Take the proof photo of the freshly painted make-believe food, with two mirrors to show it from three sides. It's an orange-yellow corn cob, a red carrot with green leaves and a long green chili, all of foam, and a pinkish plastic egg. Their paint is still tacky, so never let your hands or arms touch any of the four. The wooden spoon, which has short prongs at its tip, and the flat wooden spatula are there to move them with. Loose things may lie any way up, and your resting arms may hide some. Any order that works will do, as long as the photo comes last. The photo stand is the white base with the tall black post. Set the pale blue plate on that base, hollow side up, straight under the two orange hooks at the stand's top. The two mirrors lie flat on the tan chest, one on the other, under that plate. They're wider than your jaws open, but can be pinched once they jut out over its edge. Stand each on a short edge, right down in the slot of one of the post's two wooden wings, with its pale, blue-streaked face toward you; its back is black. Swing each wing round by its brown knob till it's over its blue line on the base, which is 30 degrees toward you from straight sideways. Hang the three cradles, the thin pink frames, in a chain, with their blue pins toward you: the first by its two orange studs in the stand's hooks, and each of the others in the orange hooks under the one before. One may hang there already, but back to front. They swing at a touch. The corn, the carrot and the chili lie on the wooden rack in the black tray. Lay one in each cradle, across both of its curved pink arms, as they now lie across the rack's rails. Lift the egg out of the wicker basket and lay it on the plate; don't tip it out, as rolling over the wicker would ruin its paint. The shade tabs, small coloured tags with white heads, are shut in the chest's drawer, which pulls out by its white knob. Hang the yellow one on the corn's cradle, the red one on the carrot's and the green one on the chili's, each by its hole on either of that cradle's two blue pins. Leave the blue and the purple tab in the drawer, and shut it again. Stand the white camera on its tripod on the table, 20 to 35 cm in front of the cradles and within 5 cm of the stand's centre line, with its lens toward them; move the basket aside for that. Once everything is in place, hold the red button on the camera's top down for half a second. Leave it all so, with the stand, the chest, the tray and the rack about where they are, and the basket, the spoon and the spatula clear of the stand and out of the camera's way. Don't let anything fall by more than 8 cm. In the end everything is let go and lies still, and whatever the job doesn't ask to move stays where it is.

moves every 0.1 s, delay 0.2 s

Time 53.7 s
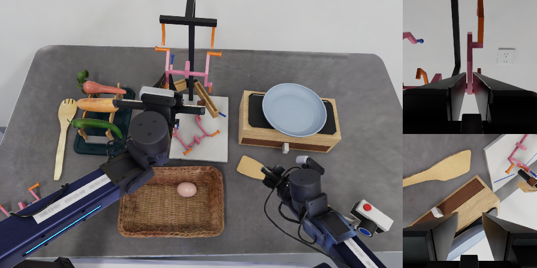C562 R551682322484568571427443538030 L485623351507501600400500507005

R459507528473540526500 L461504471500500501495
R458509528473542524500 L444508486499501502495
R457509528474544521500 L436515490498502502495
R458510526475546519500 L440521486497505501495
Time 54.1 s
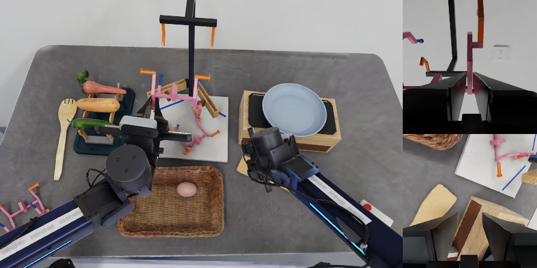C562 R535684334484584551474446580030 L475624337508501600400499508005

R459510524476547516500 L447530479496506501495
R460510523476548515500 L452535474496506500495
R464510520477548513500 L463537472497506499495
R467511516478547511500 L472536473497506498495
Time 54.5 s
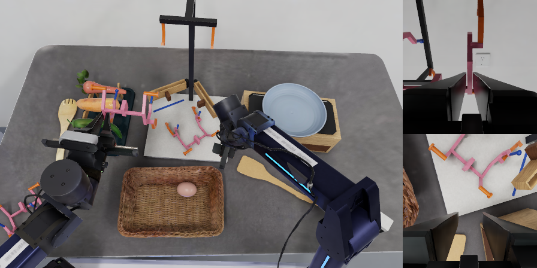C562 R515686349485594532541476588030 L448635330511506599401497511005

R477522509483535507500 L483527479498505498495
R486533504488523503500 L489519484498504498495
R493534503492512500500 L495507491
R496530503496506500500 L499500495
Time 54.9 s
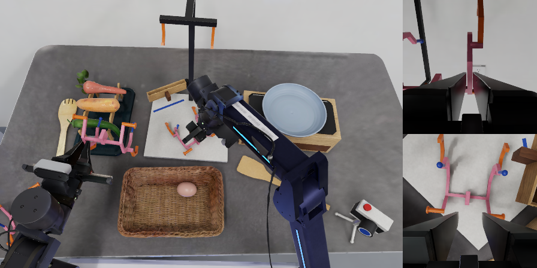C562 R505691355485596522575496566030 L439647323515510598401499515005

R498518501 L501496498
R499510500 L500496499
R500506498 L500495499
R501506497497500499500 L500495499
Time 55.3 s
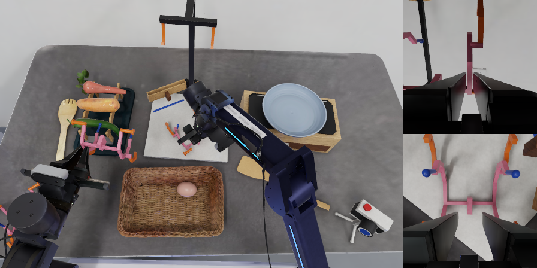C562 R503698357486597521580499560030 L438649322517511598401500517005

R501506497497500499500 L500495499
R501506497497500499500 L500496499
R502504497 L500497499
R501502499 L500497500
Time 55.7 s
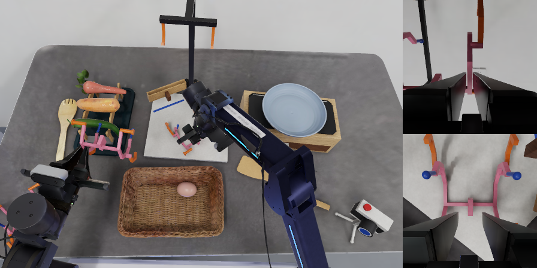C562 R503700356486597519580499560030 L438649321517510598401500517005

hold
hold
hold
hold
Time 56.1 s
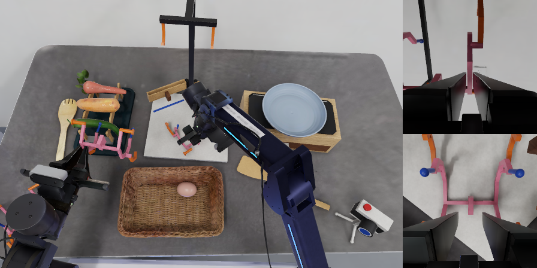C562 R503700356487597518580500560030 L438648321517510598401501517005

hold
R499507501
R499515503
R498520504
R497521505
R496519505
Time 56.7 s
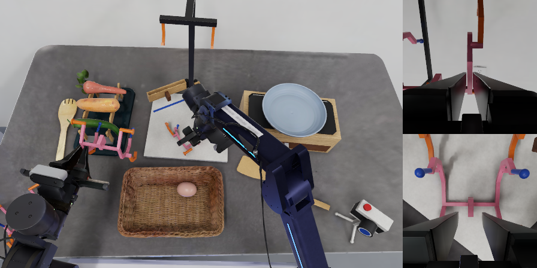C562 R503704357487598517580500560030 L438648321517510598401501517005

R496519505500501500500
R498512503
R499504502
hold
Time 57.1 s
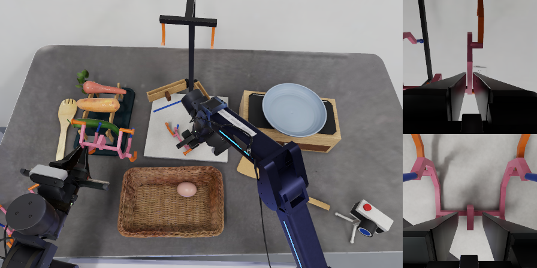C562 R502711358488598517580500560030 L438648321517510598401501517005

hold
R499500501501500500470
R499500501501500500470
R500501501501500500484
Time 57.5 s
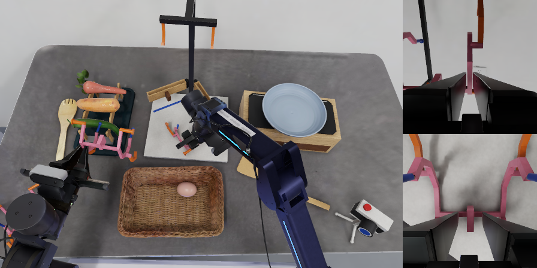C562 R502711358487598517580500560016 L438648321517510598401501517005

R500501500500500500493
R500501499500500500493
R500501499500500500493
hold
hold
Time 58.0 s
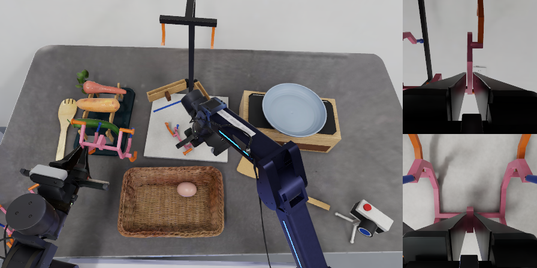C562 R502711358487598518580500559008 L438648321517510598401501517005

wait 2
R500488500
R500476500
R499461501503496499493
R498452502505492498493
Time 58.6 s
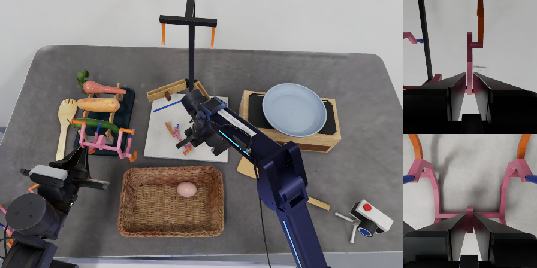C562 R502708358487598517581500559008 L438648321517510598401501517005

R493451506514477492493
R490457508521466487493
R488460509525459482493
R487457512527458481493
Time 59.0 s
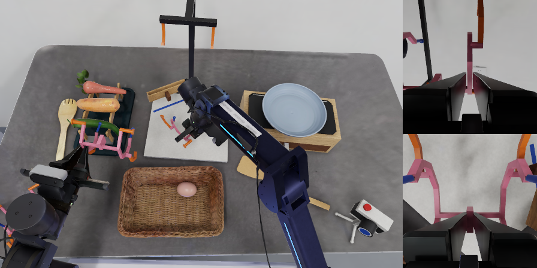C562 R500694359490596527565486575008 L438648321517510598401501517005

R489452512527459478493
R490449511528461476493
R490447508528463473493
R491444506528464471493
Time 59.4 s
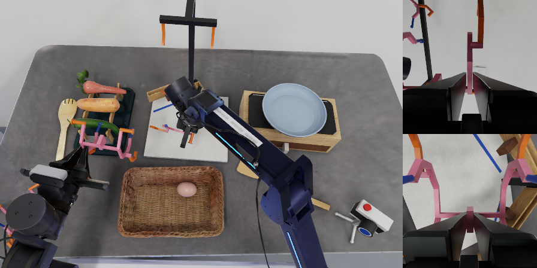C562 R495680362493586550513451586008 L438648321517510598401501517005

R493441503528467468493
R495438501528469466493
R497435498528472463493
R499433495528475461493
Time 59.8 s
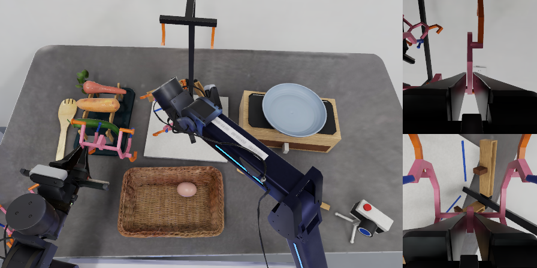C562 R491662362494570572457433561008 L438648321517510598401501517005

R503430491527479458493
R506429487526482457493
R511430483524486456493
R513430480522490455493
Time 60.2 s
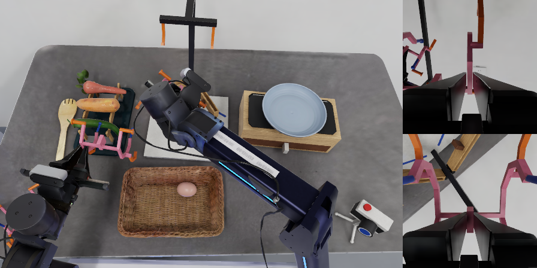C562 R489641358498547588414454523008 L438648321517510598401501517005

R514442493518494463493
R514454507513497472493
R512473520508500485493
R508483523505501494493
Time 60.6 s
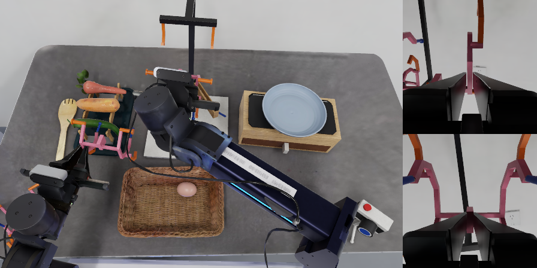C562 R492623354504527596400496505008 L438648321517510598401501517005

R504490515
R501491505
R500489500
R500489500502500502493
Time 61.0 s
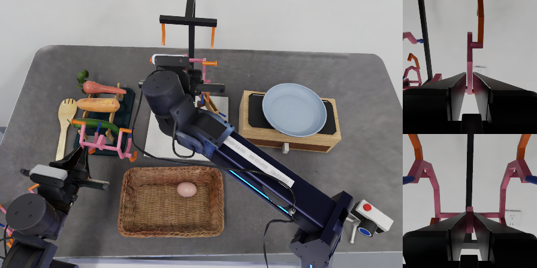C562 R494621360507525597400503506008 L438648321517510598401501517005

R500489500502500502493
R501490499
R501494499
R501495499
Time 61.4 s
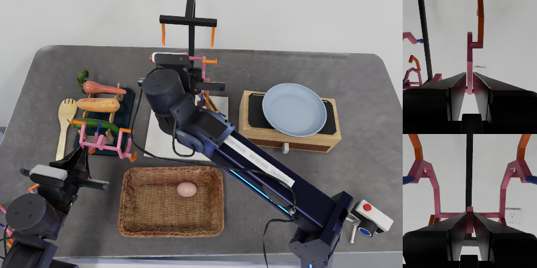C562 R494620361506524597400502506008 L438648321517510598401501517005

R501495500
R501496500
R501498500
hold
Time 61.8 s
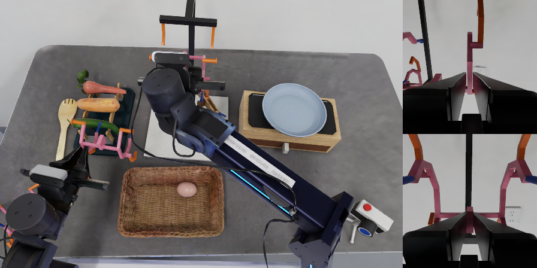C562 R494619361506523597400501506008 L438648321517510598401501517005

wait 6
R501499507
R503498514501500501493
R503499519
R500502521
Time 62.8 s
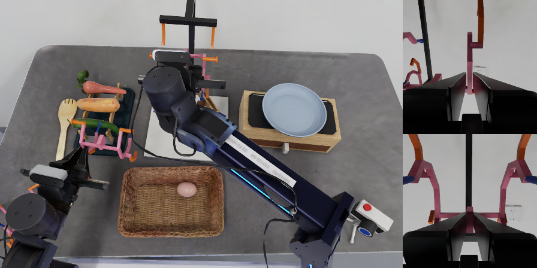C562 R495617362506522597400500506008 L438648321517510598401501517005

R498503520
R498504519
R499504518
R499504518
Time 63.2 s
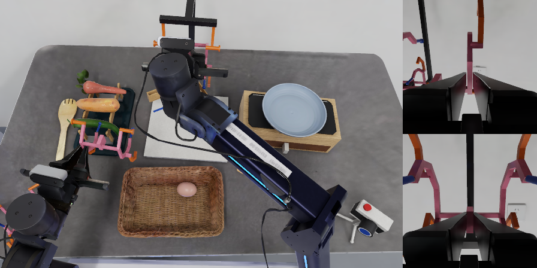C562 R496617369506521597400499506008 L438648321517510598401501517005

R499508514
R498512509
R497514505
R497515503
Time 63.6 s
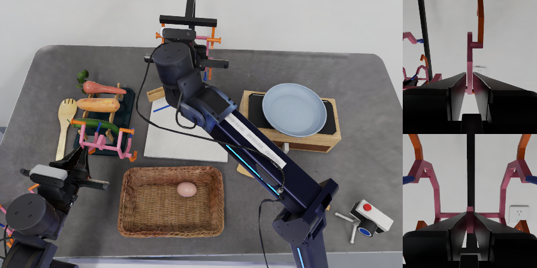C562 R497618375506522597400500507008 L438648321517510598401501517005

R498510502
R499502501
R499502500
R499502500
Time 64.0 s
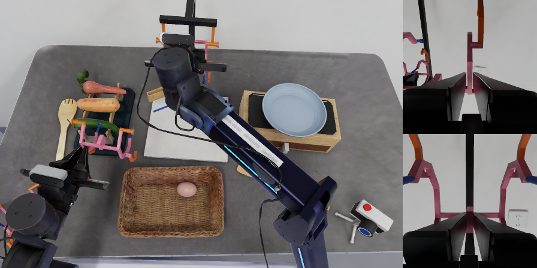C562 R496622375506522597400500506008 L438648321517510598401501517005

R499502500
R499502500
hold
R499502500
R500502500
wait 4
R500501500500500500519
R500501500500500500519
R500501501500500500514
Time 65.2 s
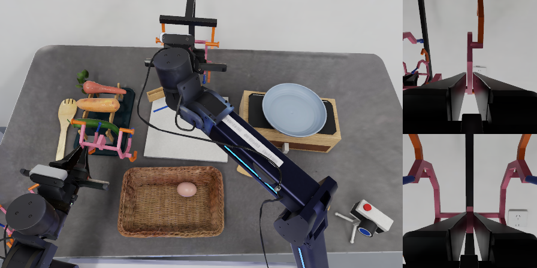C562 R496622375506522597400500506011 L438648321517510598401501517005

hold
R500498500
R500498500
R500498500
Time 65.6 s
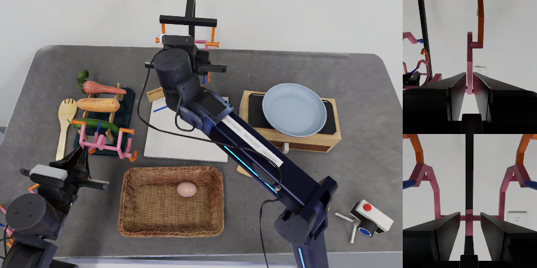C562 R496623375505523597400501505025 L438648321517510598401501517005

R500496490 L513501502500508500495
R499494480 L527502504500516501495
R499491470 L549502505501530501495
R499490467 L563500505502539502495
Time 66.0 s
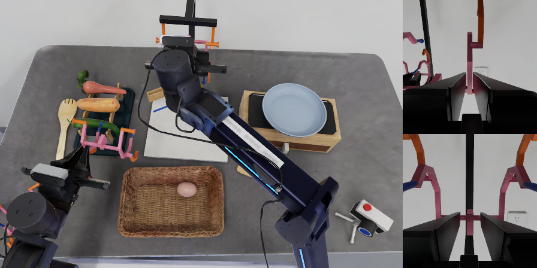C562 R496622372505523597400501505025 L442649322524510597403501524005

R509492461499498496500 L572494506507547505495
R519495456496494490500 L574488506513551506495
R539505460494483479500 L570486509521551508495
R552518467492472471500 L565487511527550508495
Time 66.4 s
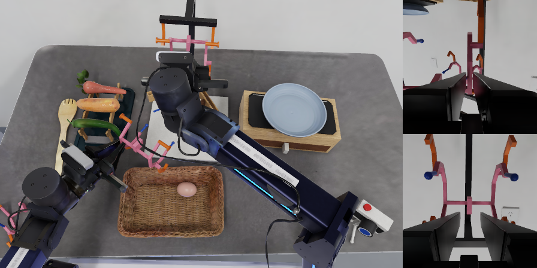C562 R496620360503524597400504502025 L463649326564510576423497564005

R543531467495460475500 L556491510529545506495
R526538460497451482500 L549495507529542504495
R500537457501445491500 L537499503523533502495
R486531457505444498500 L526501499517525501495
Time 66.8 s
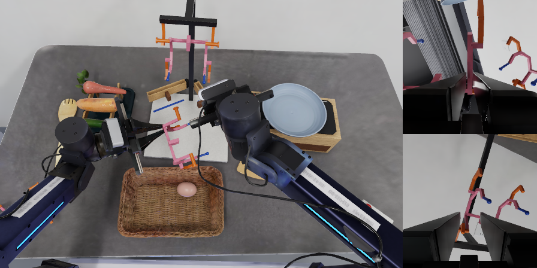C562 R515628345476536590411530465025 L486646333596501529473469591005

R478523459509444503500 L513502497509514501495
R479518460513445505500 L505503496503507501495
R484511466516448506500 L502504497
R489508471518451507500 L501505498
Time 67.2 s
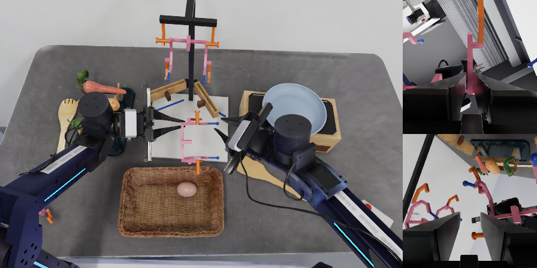C562 R513642331425534557454535418025 L494645334600499503497450587005

R487506480514465506500 L501505498
R482504486510478504500 L501505498
R487499493506490502500 L501504498
R495497496503496502500 L501502499
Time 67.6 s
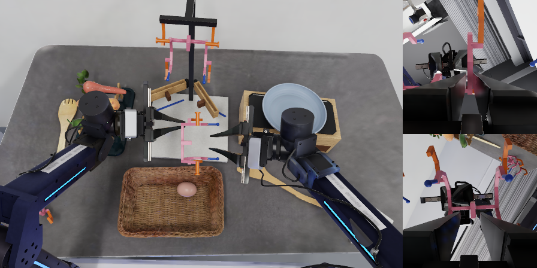C562 R508647323404522516496547412025 L495645334600499501499450587006

R499497497
R499498497
R500499497
R500500497
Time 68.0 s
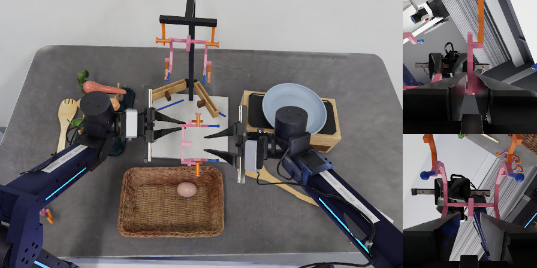C562 R505646322403520512500551414025 L495646333600500500500451587006

R500500497
hold
hold
hold
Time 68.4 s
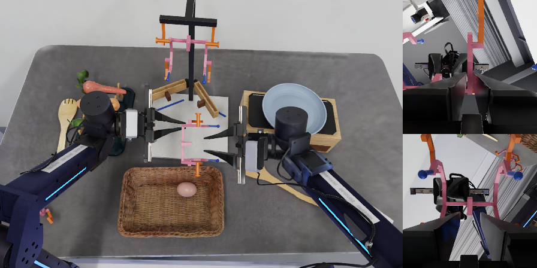C562 R505646322403520511500551414025 L495646333600500500500451587006

hold
R493502501
R486503502
R482504504
R482504506
R482502507
